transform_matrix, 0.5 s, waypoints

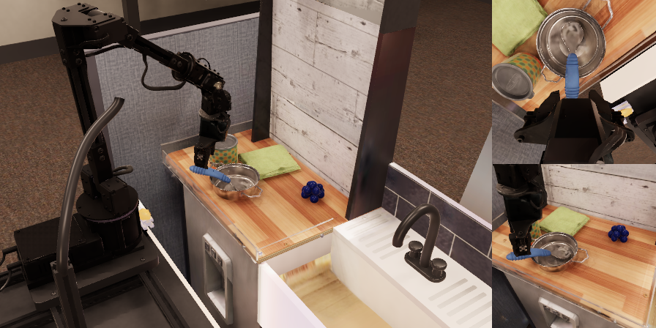R 217 85 80, -6 16 -99, -66 -74 -8, 39. Camera -156 -729 630, 42 73 -54, 87 -50 0
matrix: 0.747 -0.663 -0.059 0.217 -0.649 -0.745 0.157 0.085 -0.148 -0.079 -0.986 0.080; gripper: 0.039

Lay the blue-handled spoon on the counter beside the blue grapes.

matrix: 0.746 -0.663 -0.070 0.213 -0.646 -0.745 0.165 0.089 -0.162 -0.078 -0.984 0.059
